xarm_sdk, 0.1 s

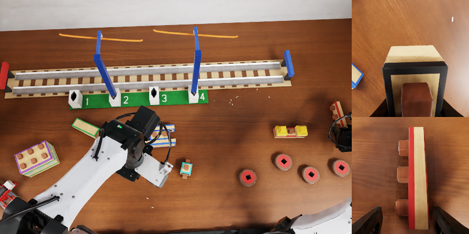R 319 -515 24, 71 4 -71, 4 -100 -2, 48. L 211 126 88, -2 1 -100, -86 50 2, 32. Camera 29 22 899, 37 -1 -93, -4 -100 0
right.set_servo_cartesian([319.2, -514.5, 23.9, -178.7, -45.0, 1.7])
right.set_gripper_position(435)
left.set_servo_cartesian([210.5, 126.4, 87.6, 178.9, 0.0, -120.1])
left.set_gripper_position(287)

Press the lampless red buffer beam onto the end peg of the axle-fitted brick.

right.set_servo_cartesian([324.2, -518.8, 21.2, -179.8, -44.7, 1.7])
right.set_gripper_position(439)
left.set_gripper_position(0)
